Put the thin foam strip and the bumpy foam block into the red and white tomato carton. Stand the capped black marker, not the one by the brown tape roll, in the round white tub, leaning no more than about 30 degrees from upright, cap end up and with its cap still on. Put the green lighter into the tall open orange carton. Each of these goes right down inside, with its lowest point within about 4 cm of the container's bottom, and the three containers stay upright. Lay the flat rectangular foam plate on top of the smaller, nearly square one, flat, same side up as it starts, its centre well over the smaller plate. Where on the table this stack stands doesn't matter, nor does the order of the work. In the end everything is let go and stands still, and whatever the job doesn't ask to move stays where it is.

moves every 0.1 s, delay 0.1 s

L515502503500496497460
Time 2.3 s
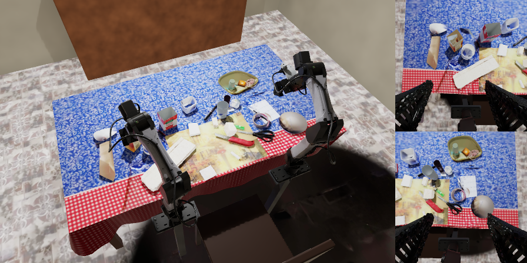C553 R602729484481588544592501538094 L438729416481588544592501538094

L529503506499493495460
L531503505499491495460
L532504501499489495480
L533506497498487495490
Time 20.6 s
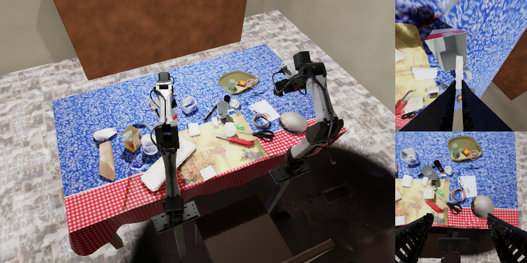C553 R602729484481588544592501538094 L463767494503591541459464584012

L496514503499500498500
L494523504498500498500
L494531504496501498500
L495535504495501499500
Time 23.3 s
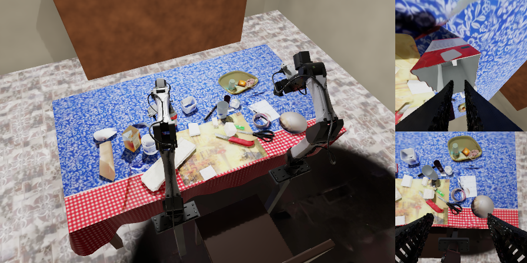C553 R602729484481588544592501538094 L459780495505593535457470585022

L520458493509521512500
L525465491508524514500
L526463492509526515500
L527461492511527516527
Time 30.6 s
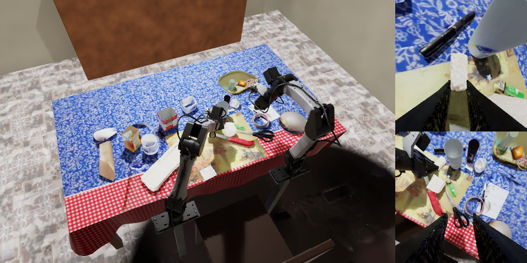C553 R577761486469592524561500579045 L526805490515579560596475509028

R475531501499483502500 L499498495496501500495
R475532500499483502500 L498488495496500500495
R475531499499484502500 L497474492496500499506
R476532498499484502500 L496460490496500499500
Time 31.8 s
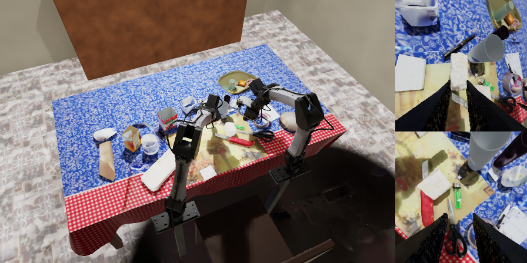C553 R565784488465593511534502594045 L519784486514582556590466527028

R490517494498495502500 L483449489494485484500
R490517494498495502500 L480446489494483483500
R490517494498496502500 L477445488494482482500
R490519494498496502500 L473444488493479480500
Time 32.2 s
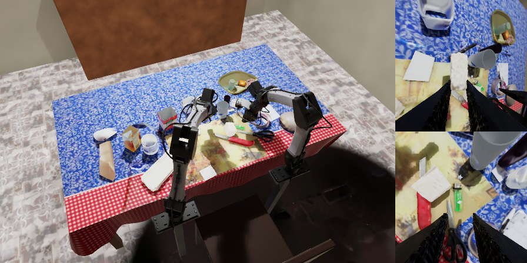C553 R564788488465593511532502595045 L513775486515583554581459542028

R490520494497497502500 L469443488493477479500
R491515494498497502500 L469445488493477479500
R492510494498497502500 L470450487492477479500
R493506493498497502500 L470455487492477479500
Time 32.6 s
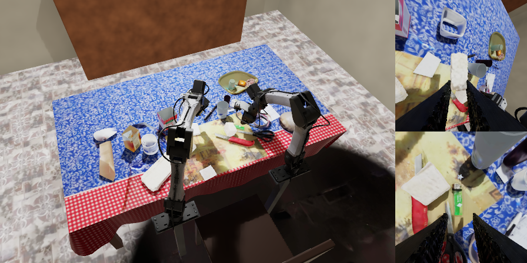C553 R563793488464593510531501595045 L503764488515583554563450559028

R494505493497497502500 L470460487492477479500
R495505492497497501500 L470468488491477479500
R495505492497497501500 L470475489490477479500
R495505492497498501500 L471482492489477478500
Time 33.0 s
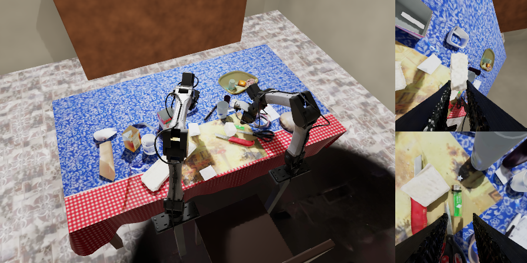C553 R563793488464593511531501595045 L493753489515582555540444572028

R495505492497498501500 L472491494488477478500
R495505492497498501500 L472499494487478478500
R495505492497498501500 L473501494488478478500
R495505492497497501500 L474500495489478478500
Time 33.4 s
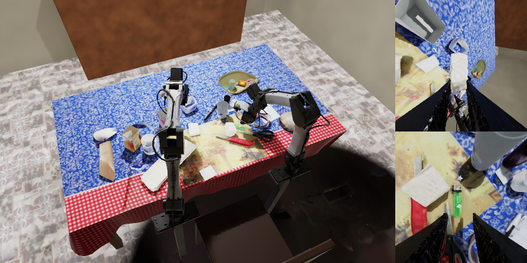C553 R563793488464593511531501595045 L482749491516582555513443581028

R496505493497498501500 L474500496489477478500
R498505494497499501500 L476503497490477477500
R499503495 L477507497489478477500
R499503496 L481512495489479476500
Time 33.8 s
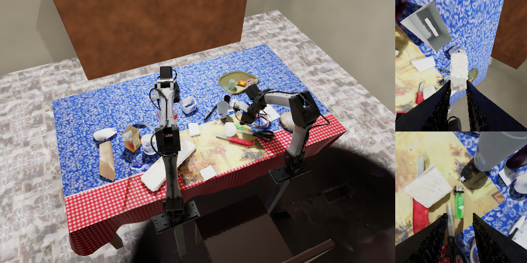C553 R562793487463593509530502595045 L472750494516582554486448584028

R499503497 L485513497490479477500
R499503497 L492516493490484480500
R499503497 L497517493491488483500
R499502497 L500518493492492486500
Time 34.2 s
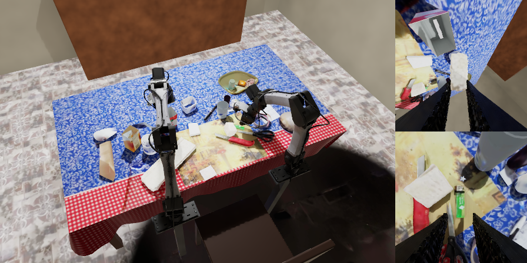C553 R562793487463593509530503595045 L465754495519583552464456582028

R499502497 L501518494493495489500
R500502497 L500514496495496491500
R500502497 L500510497496497492500
R500502497 L499510497496498493500
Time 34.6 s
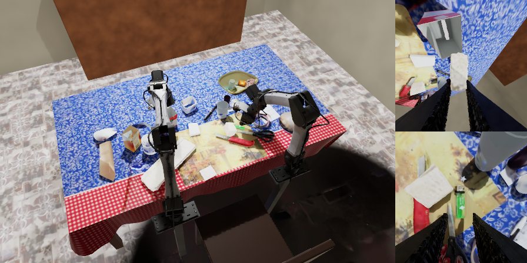C553 R562793487463592509530503595045 L465759494521585549458463583028

R500502497 L499510497496498493500
R500501498 L499511497496498493500
R500501498 L499507497497498493500
L500504496497498494500
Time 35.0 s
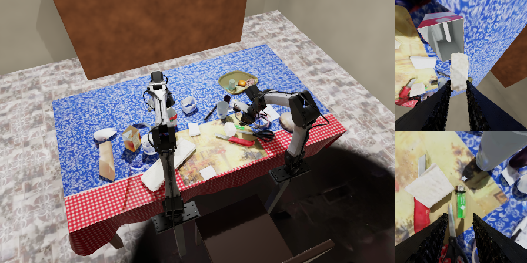C553 R562794487463593508530504595045 L464762495521586547458465583028

L501503496497499494500
L501503496497499494500
L501502495498499494500
L501498495498499494500
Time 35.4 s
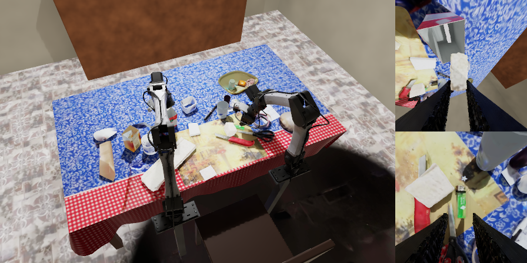C553 R562794487463592508530504595045 L464764495521586546457465584028

L501497495499499494500
L501496495499499494500
L501496495499499494500
L501496495499499494500
L501496495499498494500
L501496495499499494500
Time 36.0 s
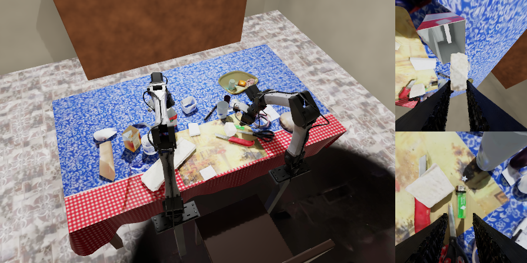C553 R562794486463592508530504595045 L464764495522586546457466584028

L501496495498499495500
L502495495499499495500
L502495496499499496500
L502496495499499496500
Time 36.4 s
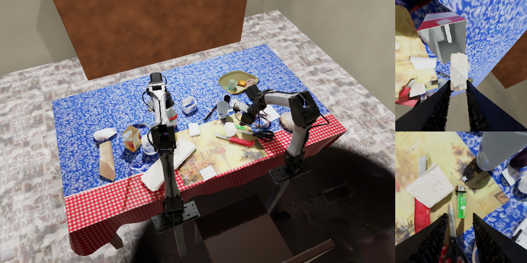C553 R562794486463592508530504595045 L464764495523586546457466584028

L502496496499499496500
L502496495499499496500
L502496495499499496500
L502496496499499496500
L502495496499498496500
L502495496499498496500
L502495496499499496500
L502495496499499496500
L502495496499499496500
L502495496499499496500
R497499504498500505495 L502495496499499496500
R494497508496500511495 L502495496499499496500
R491502512495500515500 L501495496499499497500
R488504518497500518500 L500496496
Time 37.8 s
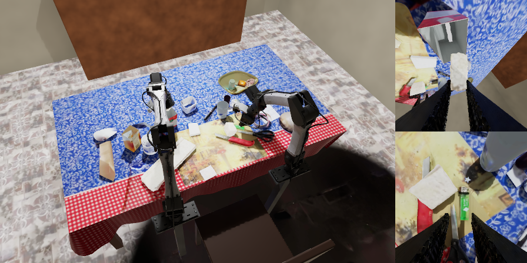C553 R560795486459591503529510595041 L464764495524585546456467584028

R484513518500499514500 L501496496
R482521514502499510500 L501496496
R485522510503499506500 L501497496
R490519508504500505500 L501497496
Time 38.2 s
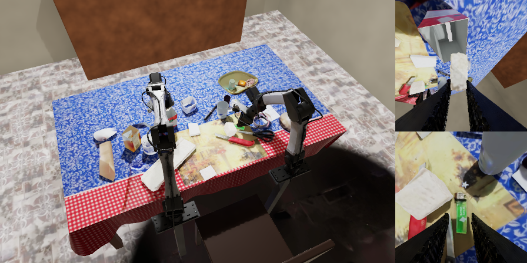C553 R558802488450587499529517594041 L464764495525585546455468583028

R490514508505500504500 L501497496
R491512507504500504500 L501497496
R493510506503500502500 L501497496
R497510502 L501497496
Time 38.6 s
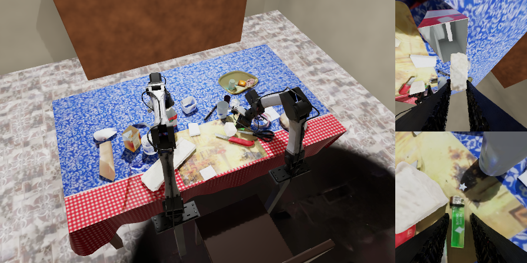C553 R556806490446584502527515595040 L464764495525585546455468583028

R500510499499501499495 L501497497
R502510498499501498495 L500497497
R502510497498501498492 L500497498
R503509496498501498492 L500497499
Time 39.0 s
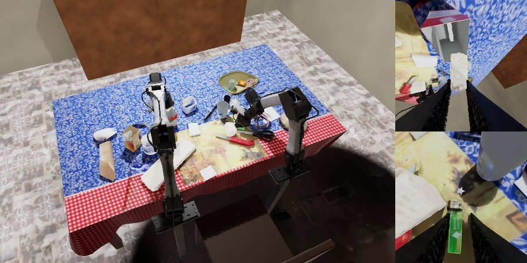C553 R554806491445583504526513596035 L464764494525585545455469584028

R503509496497501498492 L500497499
R503509495497501498492 L500497499
R504509495497501498492
R504509495497501497492
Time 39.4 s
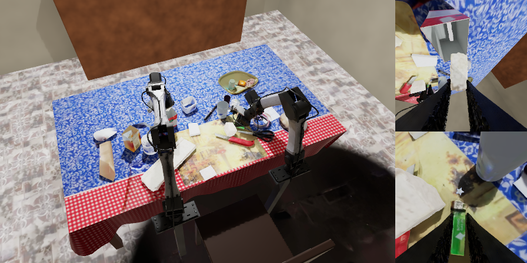C553 R554806492445583504526513596023 L464764494525585546455469584028

R504508494497501497492
R504508494497501497492
R504508495497501497495
R504508495497501497506
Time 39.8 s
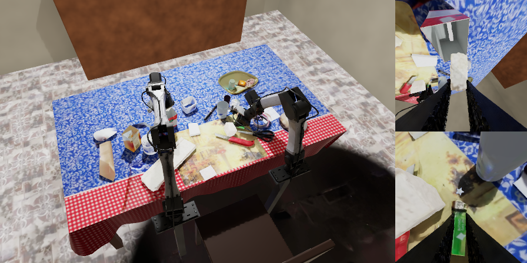C553 R554806492445583504526513596020 L464764494525585546455469584028

R505498493497501497500
R505488492497501497500
R508473493498501498500
R510460494499501499500
R506441510506497500500
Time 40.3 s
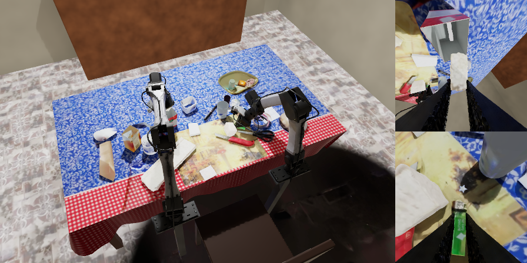C553 R556805489446584501527516595020 L464764494525585546455469584028

R499425528512494502500
R492421535514487502500
R491424530513482500500
R490441513509477498500
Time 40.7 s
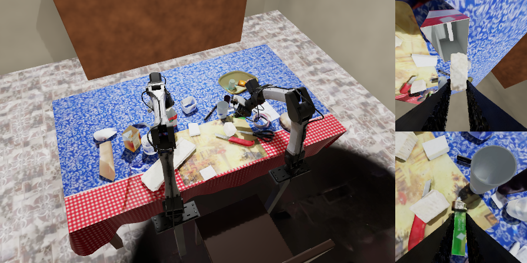C553 R552786497444583505519507598020 L464764494525585546455469584028

R489461499504475496500
R488484484500473495500
R485493475499472495500
R480497468500471496500
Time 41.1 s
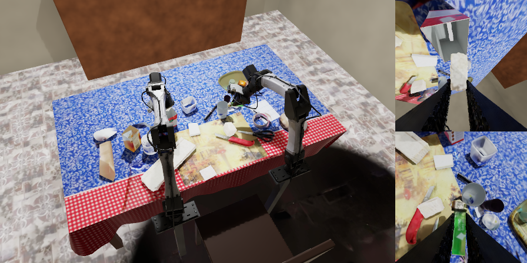C553 R548773501445584500497498600020 L464764494525585546455469584028

R478497467501470498500
R477502466501471499500
R478506465501471500500
R479510463501472501500
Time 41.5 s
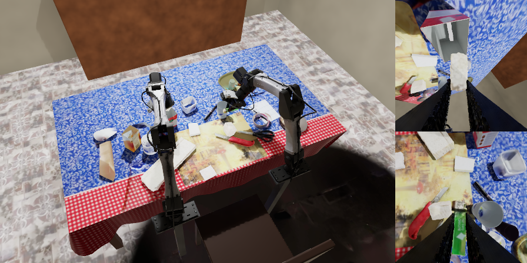C553 R540775491450585485468498595020 L464763494525585546455469584028

R479511463501473501500
R484507473501480502500
R486511472500481501500
R486514470499481501500
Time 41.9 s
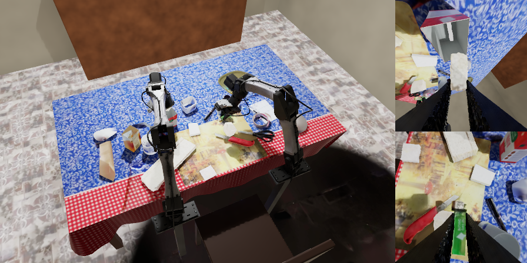C553 R533779481455586474446497584020 L464763494525585546455469584028

R488515472498483501500
R487519468498482501500
R488519469498482501500
R488517473498484501500
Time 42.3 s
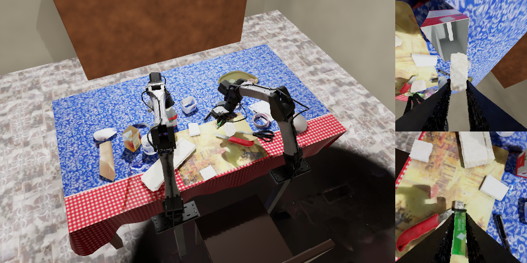C553 R528785472460585466432497573020 L464763494525585546455468583028

R488516477499487501500
R490513482499492501500
R491511486499494502500
R492508490499496502500
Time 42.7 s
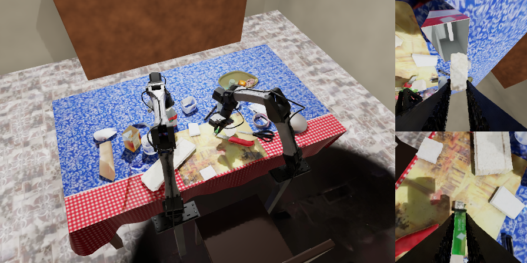C553 R525790465465585461423498564020 L464763494525585546455469584028

R493508492
R494508493
R494507492
R494507492499500500500
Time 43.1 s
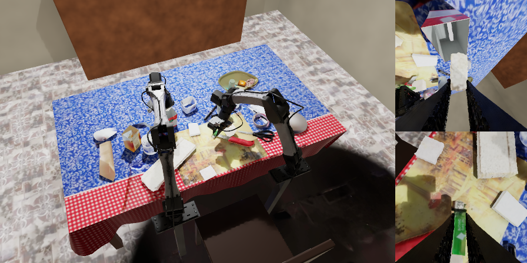C553 R523792463466585460422497562020 L464763494525585546455469584028

R494507493
R494507493
R496506495
R498505497
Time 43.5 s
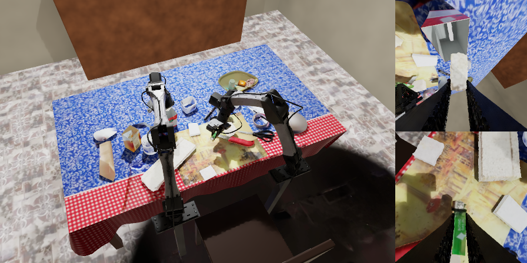C553 R521794461466585460421496561020 L464763494525585546455469584028

R499503499
R500502499
R500502499
R500502499
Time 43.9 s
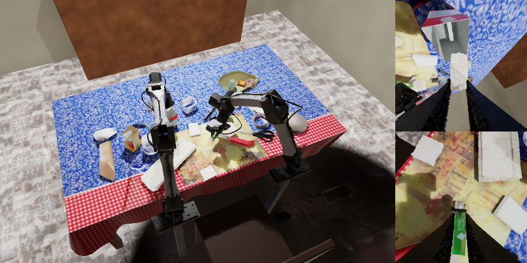C553 R521794461465585460421496561020 L464763494525585546455469584028

R500502499
R500502499
R500502499
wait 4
R496504495498500499500 L496510499498500499500
R493508490 L493520498496500497500
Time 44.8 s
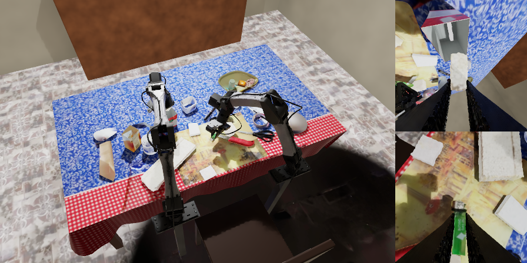C553 R521795460466585460421497562020 L464763494525585546455469584028

R489512487498499499500 L491530498494500497500
R487513486 L492536500494501498500
R488515487 L494543503493502498500
R489515489499500500500 L496549506492502498500
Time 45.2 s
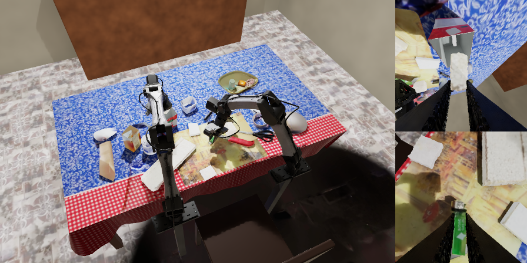C553 R518799456468585458421500561020 L461767492526587542452473584028

R490515491 L496551507492503499500
R489514492500501500500 L495548507493503499500
R491512494 L495538507495503500500
R492510495500501500500 L495531508497503500500
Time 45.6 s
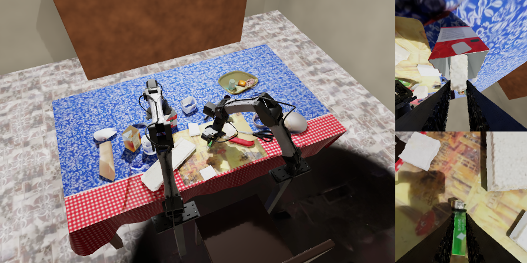C553 R516804453469585457420501561020 L460779492528589535451482585028

R495507498 L497523508499503501500
R497504499 L498519507499503501500
R498501500500500500518 L499516506500503501514
R499501500500500500518 L499516506500503501508
